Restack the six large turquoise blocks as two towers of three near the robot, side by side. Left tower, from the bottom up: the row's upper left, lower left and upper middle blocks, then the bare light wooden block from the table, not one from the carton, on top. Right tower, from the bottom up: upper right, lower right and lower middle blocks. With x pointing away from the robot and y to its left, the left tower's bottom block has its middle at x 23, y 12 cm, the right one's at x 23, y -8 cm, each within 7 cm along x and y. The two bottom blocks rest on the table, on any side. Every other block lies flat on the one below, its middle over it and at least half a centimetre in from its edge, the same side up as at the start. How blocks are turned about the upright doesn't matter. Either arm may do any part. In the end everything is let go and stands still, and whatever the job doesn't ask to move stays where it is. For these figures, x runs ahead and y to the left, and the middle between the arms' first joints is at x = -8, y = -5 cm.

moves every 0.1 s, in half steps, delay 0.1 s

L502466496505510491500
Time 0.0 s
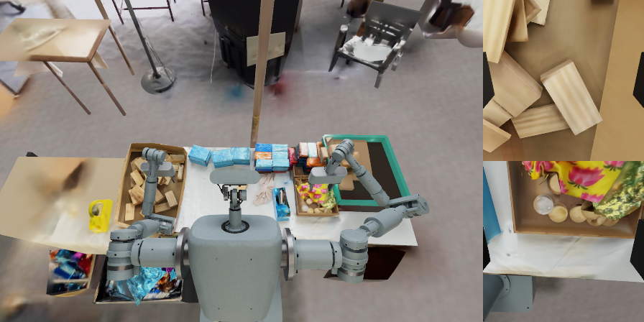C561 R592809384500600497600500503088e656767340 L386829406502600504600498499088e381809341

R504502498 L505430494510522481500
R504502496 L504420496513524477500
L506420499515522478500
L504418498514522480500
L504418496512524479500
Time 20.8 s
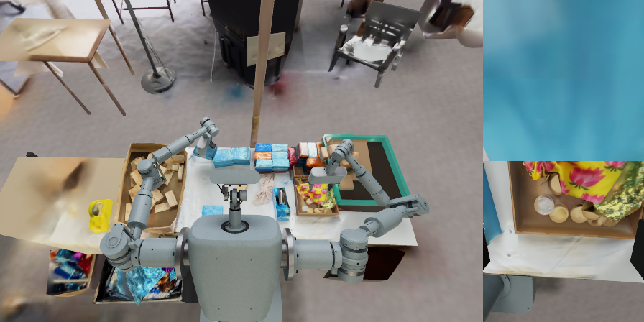C561 R592809384500600497600500503088e656767340 L440829453488599507468503405078e389751384

hold
L502502496e496502500
L508506485502498500500e494506497
L514514469502496502500e490510497
L519522454500494502500e491514495
L527528439502492502500e487518494
L529532423502490502500e485522492
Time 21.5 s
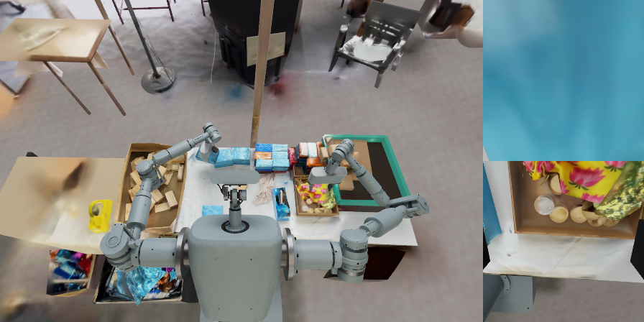C561 R592809384500600497600500503088e656767340 L444833444487599509473505404078e387754383

L529534409500490502500e483524490
L526536398502490502500e483526490
L525538386502490502500e481528488
L522536376500490500500e481528488
L517532371500488498500e480528486
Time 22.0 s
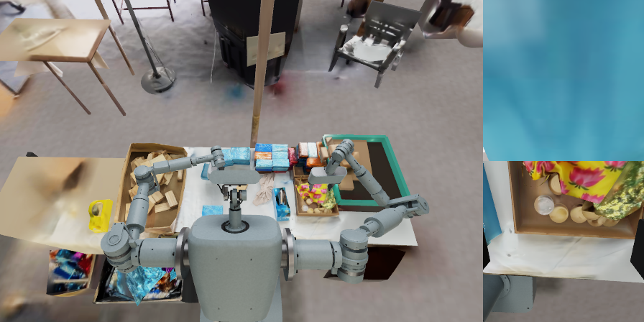C561 R592809384500600497600500503088e656767340 L452842415484598508484506401078e382760380

L511526368498490498500e480526486
L503522371498490498500e482524486
L500516379498490498500e483522486
L497512385498492498500e485522486
L493508401498492498500e485518488
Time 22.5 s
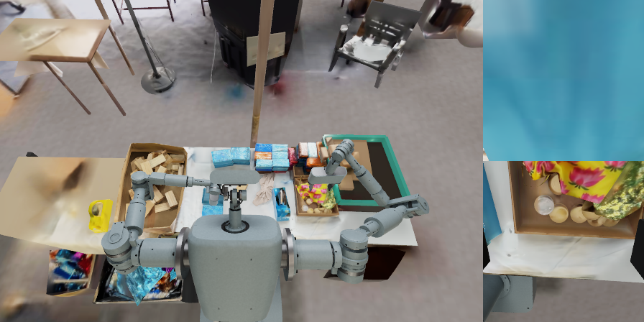C561 R592809384500600497600500503088e656767340 L453847381486599506495505400078e377766377

L493504421496494498500e487514490
L494502443498496498500e491510493
L496502467e494506495
L497500488e496502498
hold
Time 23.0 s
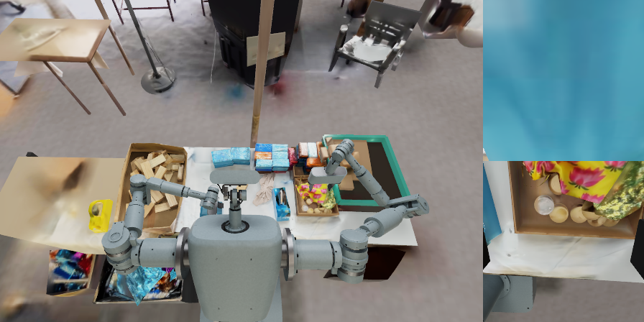C561 R592809384500600497600500503088e656767340 L451848368487599504498504400078e375769375

hold
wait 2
L500512500498498500500
L500524500
L498518500
L500512498
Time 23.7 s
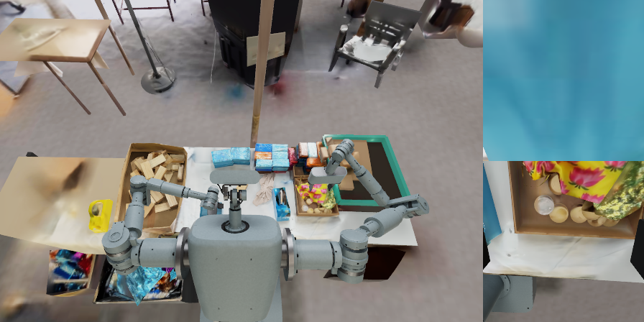C561 R592809384500600497600500503088e656767340 L450851368486599503499503400078e375770374

L500512500
L498506500500500500514
L500500498500500500511e497510494
Le499510494
hold
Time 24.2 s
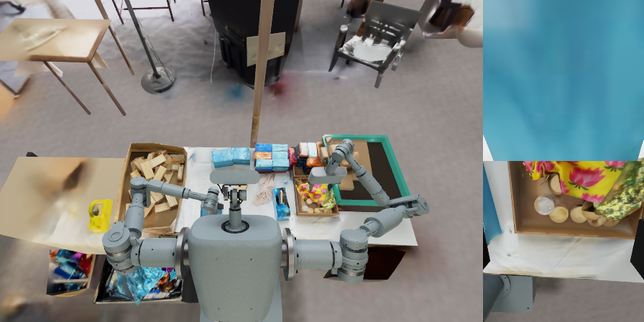C561 R592809384500600497600500503088e656767340 L451853368487599503500503400088e375771374

hold
hold
L504466498
L510432499
L511428523
L507438545
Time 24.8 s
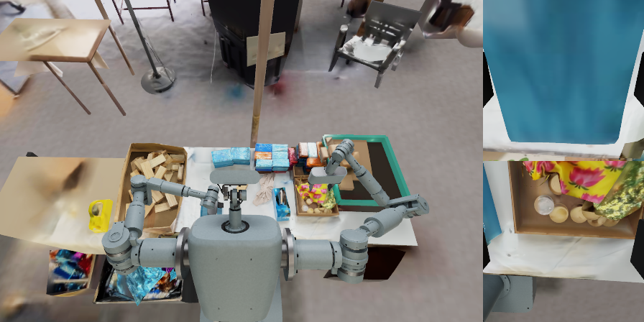C561 R592809384500600497600500503088e656767340 L452841370487599502499502400088e376768375

L503466530
L503490510
hold
hold
L501500506e500500500
L510502521500498498500e504498500
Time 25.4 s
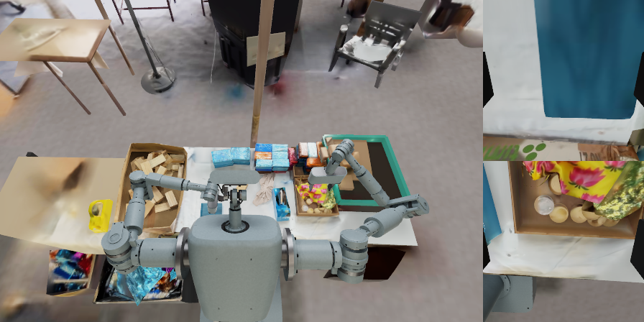C561 R592809384500600497600500503088e656767340 L453838374487599503500503400088e377764377

L519504542498496498500e508496503
L525504563498496496500e515496506
L529504584499494494500e517494506
L531502598499494494500e523492507
L532500608497494492500e529490509
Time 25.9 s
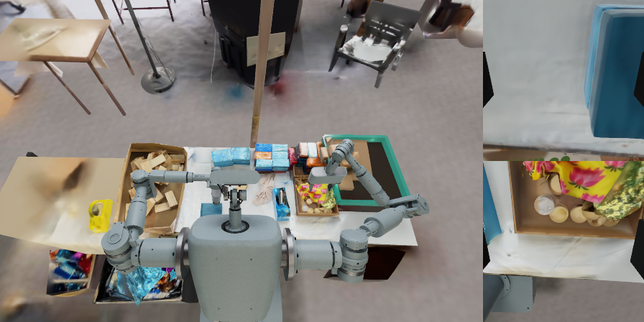C561 R592809384500600497600500503088e656767340 L460839395491600501504501400088e381763379

L527500616497492490500e529490509
L520498623499490490500e531488508
L514496624499490490500e533488508
L504496625501490488500e531488508
L496494618501492488500e530488505
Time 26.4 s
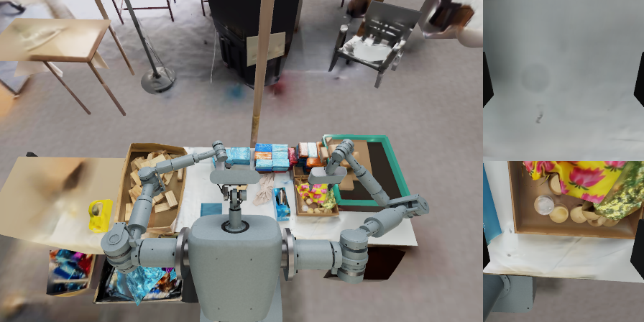C561 R592809384500600497600500503088e656767340 L464839426501600500511499401088e389760381

L490494608501492488500e530488505
L485496595501492488500e526490505
L480500582501492490500e526490503
L478502570501492492500e522492503
L480500554503494494500e516494502
